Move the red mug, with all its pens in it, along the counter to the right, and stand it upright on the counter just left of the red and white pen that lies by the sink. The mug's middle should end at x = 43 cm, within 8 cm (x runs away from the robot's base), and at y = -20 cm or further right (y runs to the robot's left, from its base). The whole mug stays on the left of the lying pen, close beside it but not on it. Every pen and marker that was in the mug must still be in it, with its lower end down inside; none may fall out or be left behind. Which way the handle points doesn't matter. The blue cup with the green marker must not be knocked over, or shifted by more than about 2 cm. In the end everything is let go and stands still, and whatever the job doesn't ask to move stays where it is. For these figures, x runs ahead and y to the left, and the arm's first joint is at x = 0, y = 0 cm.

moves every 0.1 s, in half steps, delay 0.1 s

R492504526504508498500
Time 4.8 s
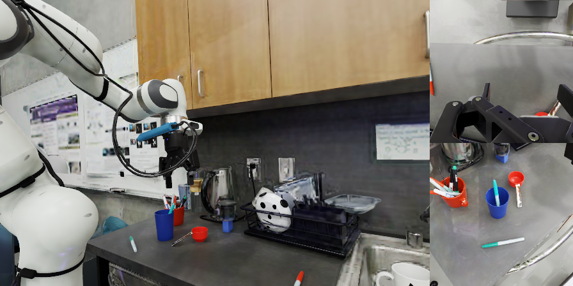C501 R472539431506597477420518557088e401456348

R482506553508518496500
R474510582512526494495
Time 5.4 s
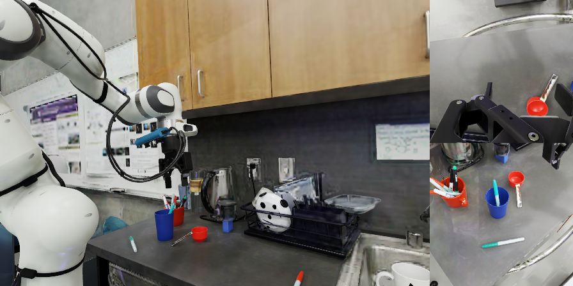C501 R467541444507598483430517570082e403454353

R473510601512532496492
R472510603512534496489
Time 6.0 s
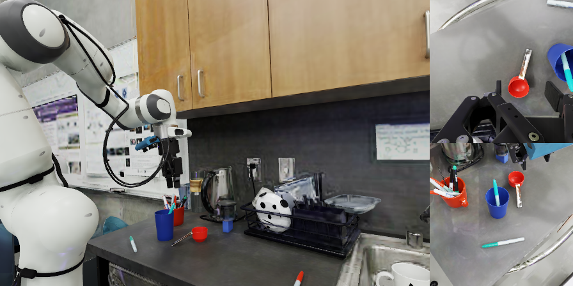C501 R461544464510599491449513585060e408453363

R472512600514534498492
R471516601514534498489
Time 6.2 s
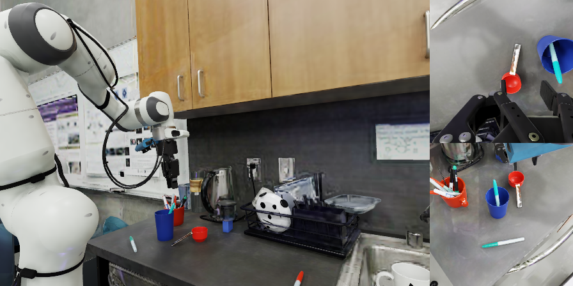C501 R459544471511599494456510589050e409452366

R472518603514534498489
R474518599512532496491
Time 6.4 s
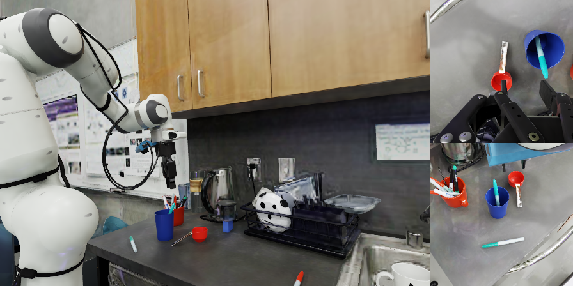C501 R457546478511599497464507593044e411452369

R479520600512532494489
R482522599513534492489
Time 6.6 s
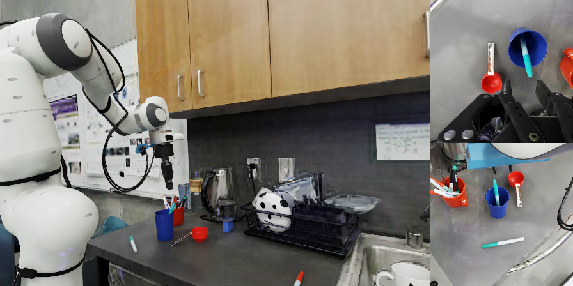C501 R453547486512599500473503596036e413453374

R483524598513532492492
R484526596512532494500
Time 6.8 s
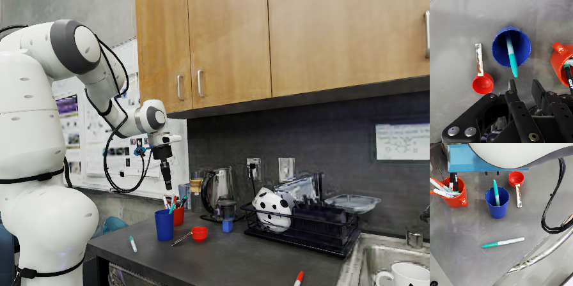C501 R452549491514599502479501598028e415453377

R485526592510530492500
R486524583509528494500
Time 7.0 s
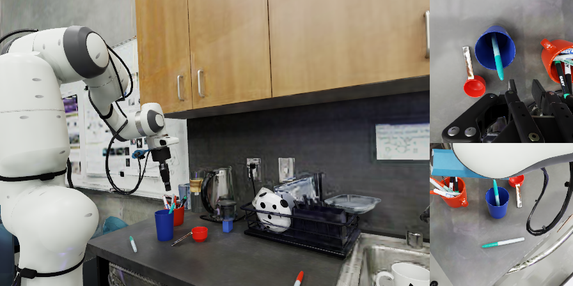C501 R450551497516599504486498599028e417454382

R487522574508524496500
R494514554507516497500
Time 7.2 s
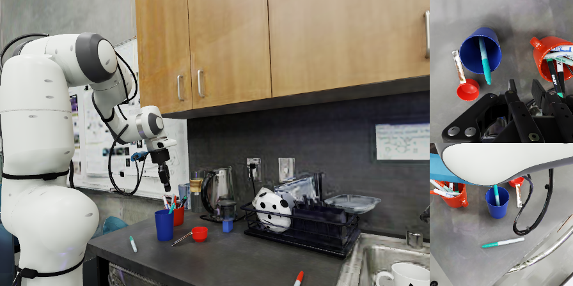C501 R449553502517598505493496600028e420454386

R497510547505514496500
R498508538505512496500
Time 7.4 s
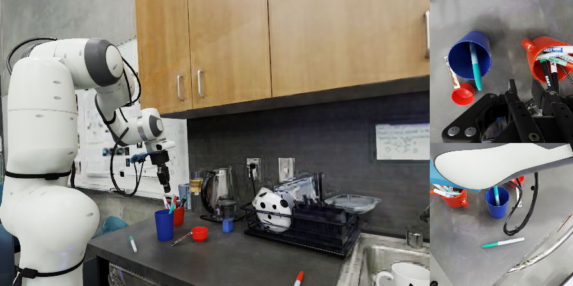C501 R448554506518598506497495600028e422455389

R496508537505512496500
R496508534505510496500
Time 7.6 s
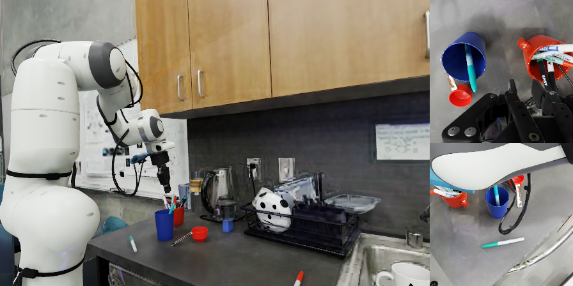C501 R447555508519598507500493600028e423456391

R495508531505508496500
R497508529502508497500
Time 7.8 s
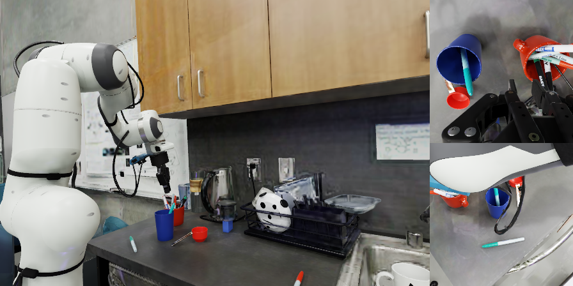C501 R447555509519598507502492600028e423456391

R498508528502508497500
R498508528502508497500
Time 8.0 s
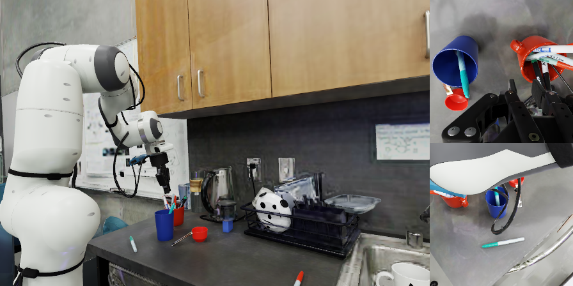C501 R446556511520598507504492600028e424457393

R500506522502506497500
R501502516
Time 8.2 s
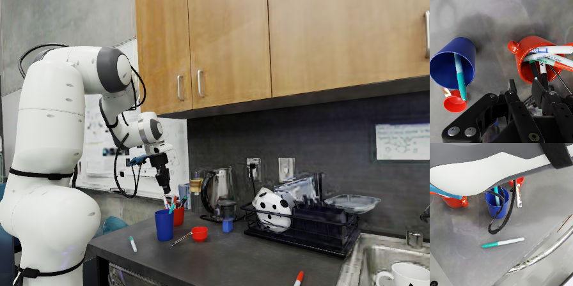C501 R446556512520598507505491599028e424457394

R502500511
R503498510
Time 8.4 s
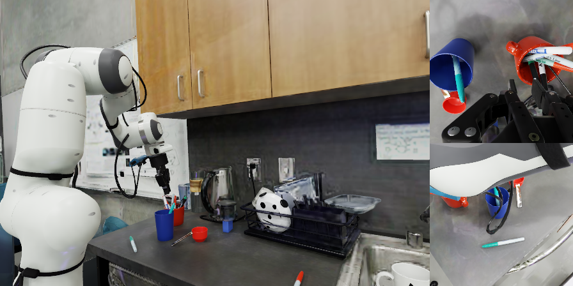C501 R446557513520598507506491599028e425457394

R503498510
R503500510
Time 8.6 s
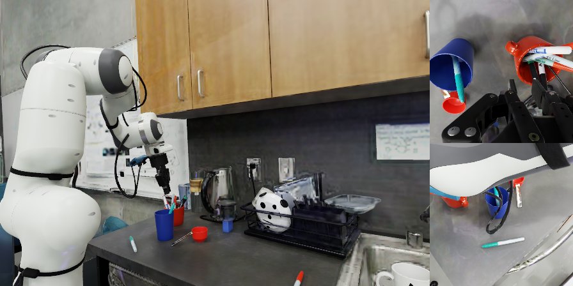C501 R446557513520598508506491599028e425457394

R501500508
R501500506
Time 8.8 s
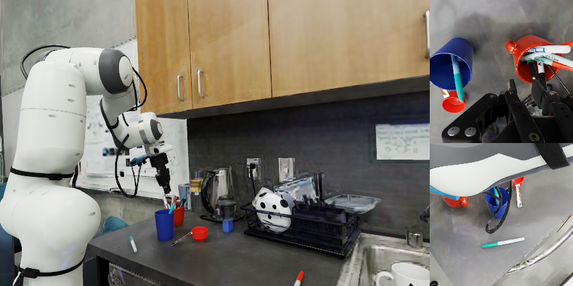C501 R446556513521598508506491599028e425457395

R501500506
R501500506
R501500506
R501500506
R501500506
R499502504
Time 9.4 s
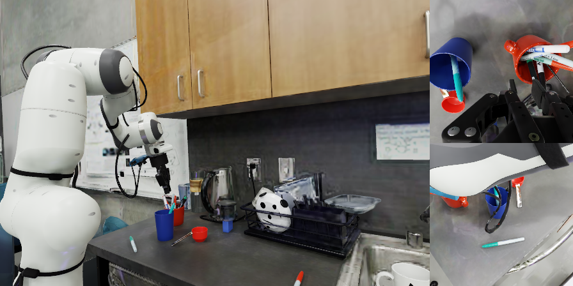C501 R446556514521597508506491599028e425458395

hold
hold
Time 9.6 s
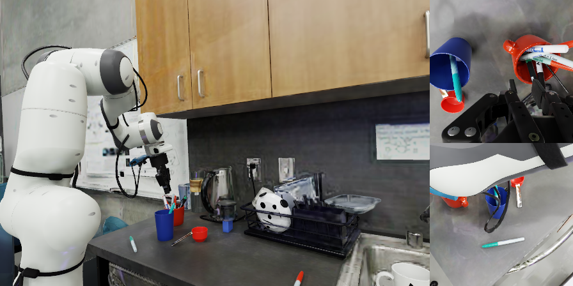C501 R446557514521597508506490599028e425458395

hold
hold
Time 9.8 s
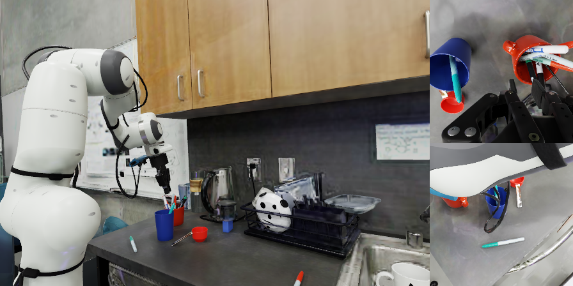C501 R446557514521597508506490599028e425458395

hold
R510522500500486500500
R516544501500474500500
R523572502500460500500
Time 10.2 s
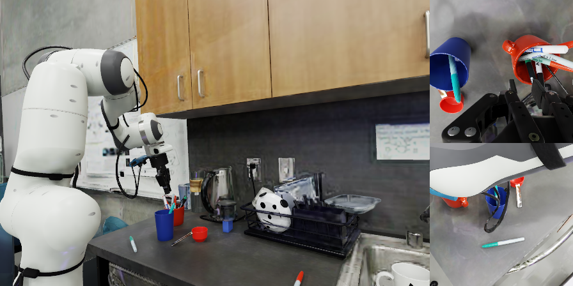C501 R446557515521597509504490599028e425458396

R532592500499452502500
R531574495499462502500
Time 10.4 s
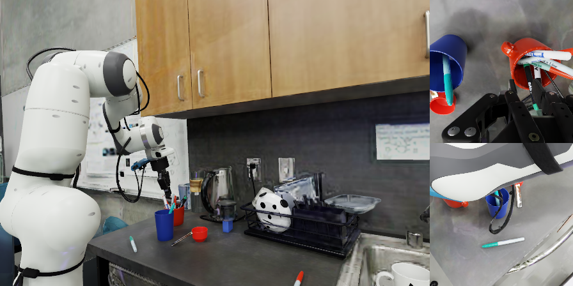C501 R447562516520597511495490599028e427459397

R529572496500476500500
R526570498500486500500
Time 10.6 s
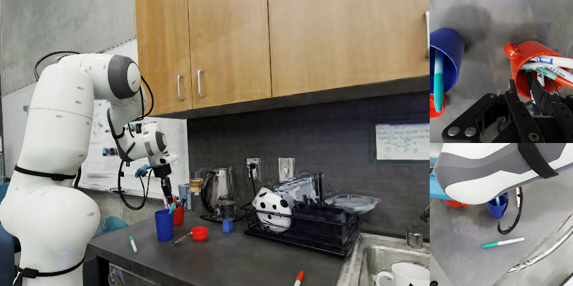C501 R449569516519598512487490599028e429460399

R522566500501490498500
R520566499500494500500
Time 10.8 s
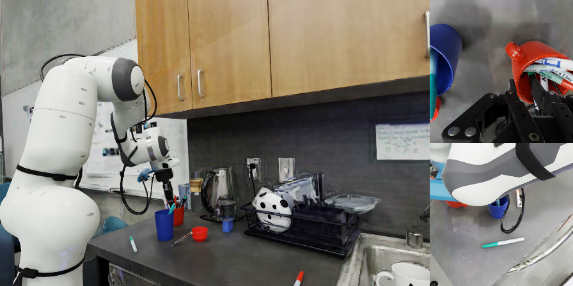C501 R450573516519597512484490598028e431461401

R517554500
R514542498
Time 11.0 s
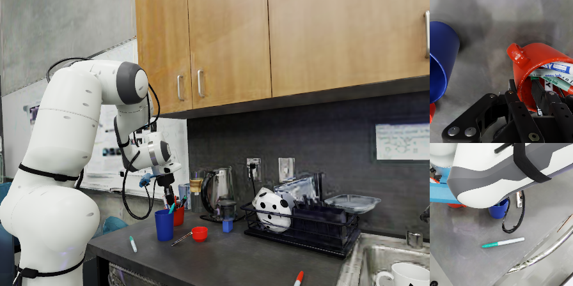C501 R451578517518598513482491598028e432462403

R510524497501500498472
R507512497501500498472
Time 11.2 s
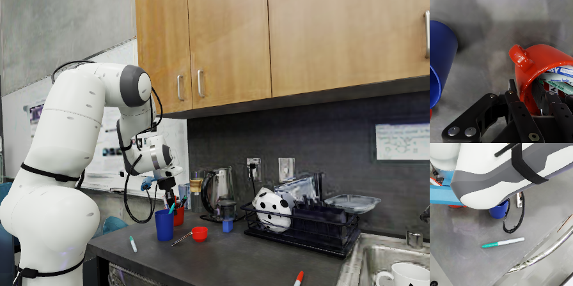C501 R452582517518598512482491598026e434464405

R505502496501500498475
R505498496501500498485
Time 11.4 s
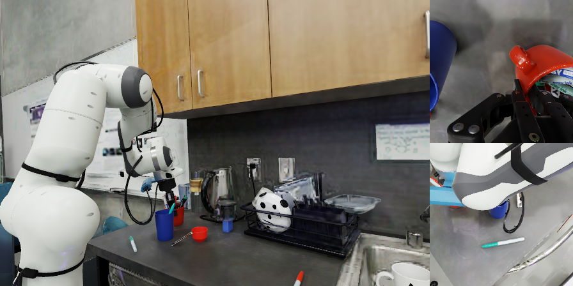C501 R452583517518598512482491598012e434464405

R505498496501500498491
R505498496501500498491
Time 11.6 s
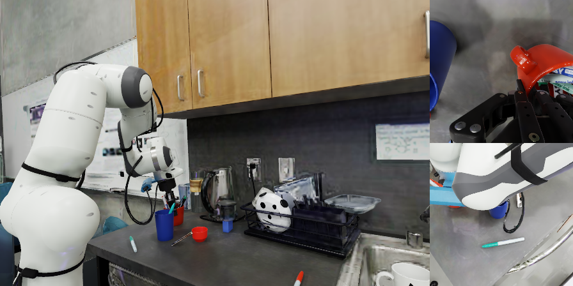C501 R452583517518598512482491598009e434464405

R505498496501500498491
R505498496
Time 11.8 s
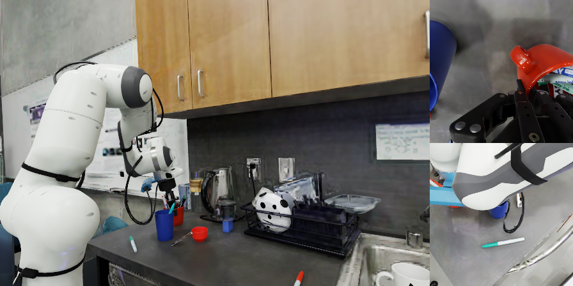C501 R452583517518598512482491598009e434464405

R505498496
R506498495
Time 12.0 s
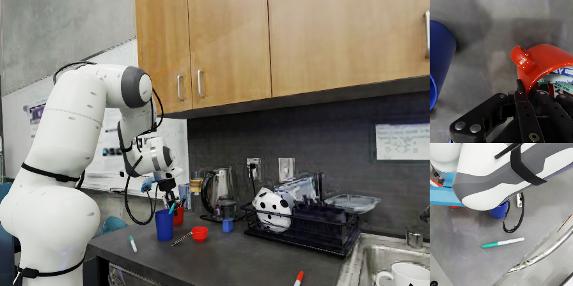C501 R452583517518598513482491598009e434464405

R505498493
R503480492
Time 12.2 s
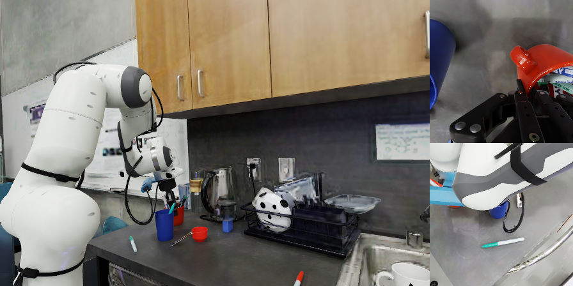C501 R453583517518597513482491598009e434464405

R502462494
R500426490
R498390486
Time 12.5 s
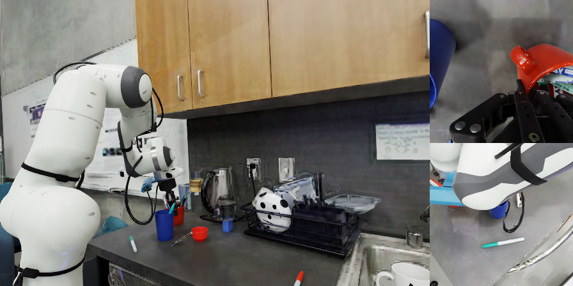C501 R453582517519597513482490598009e433464405

R490354479
R482332470
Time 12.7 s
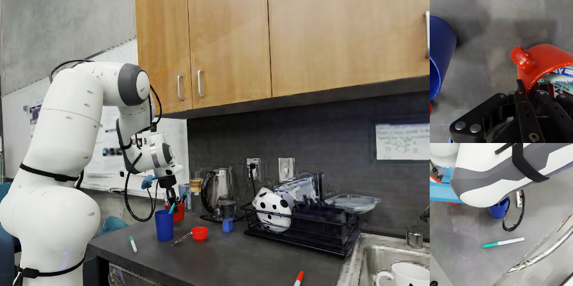C501 R453577517519597513483490598009e432462403

R477340467
R475358466
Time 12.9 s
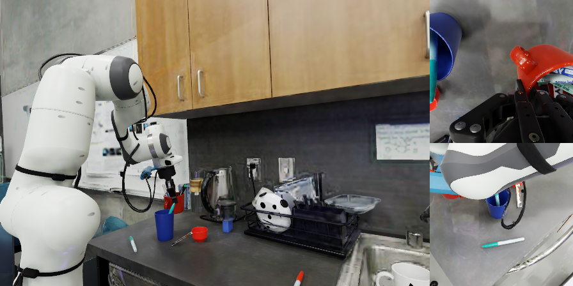C501 R453566516520597514483490598009e429459398

R480404469
R486444478497496505491
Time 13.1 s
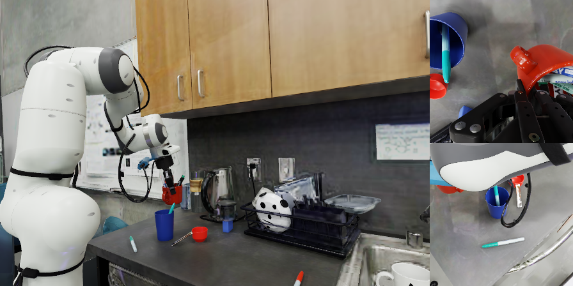C501 R451555514521597514483489598009e425457393

R489472485497496505491
R491486489497496505491
